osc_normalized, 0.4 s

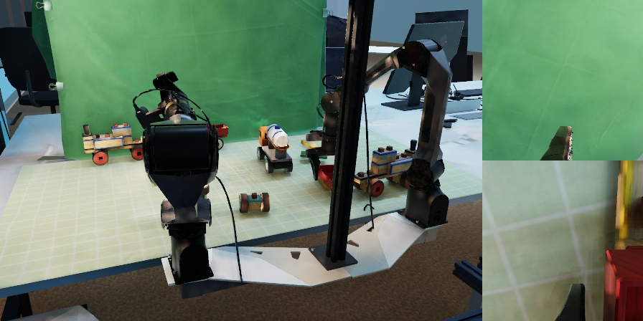R 236 -174 41, 1 0 -100, -19 -98 0, 71. L 267 269 313, 98 -9 17, -12 40 91, 72. Camera -689 424 499, 88 -31 -36, -33 -94 0

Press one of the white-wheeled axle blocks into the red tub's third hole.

[0.001, 0.006, 0.148, 0.000, 0.000, 0.000, -0.45, -0.011, 0.270, 0.075, 0.003, -0.017, 0.266, -0.47]
